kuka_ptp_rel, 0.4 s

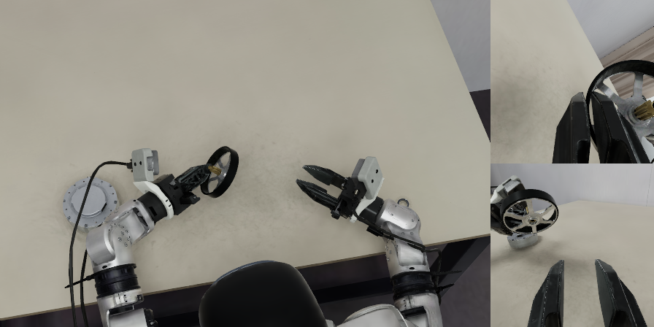R joints 0 -30 -15 6 38 2 58, 307 -191 118, 74 66 10, 67 -74 -10, 27. L joints -48 6 6 29 -38 60 -32, 382 -40 112, 41 -90 -16, -52 -38 77, 6. Camera -120 73 1061, 45 -17 -88, -35 -94 0

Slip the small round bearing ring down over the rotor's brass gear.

R: PTP_REL {A1 10.38, A2 -9.70, A3 -7.37, A4 5.97, A5 -3.72, A6 3.44, A7 -0.98}
R: GRIP(35.4)
L: PTP_REL {A1 -4.03, A2 -5.40, A3 -12.88, A4 4.26, A5 14.16, A6 -9.06, A7 12.18}
L: GRIP(0.0)
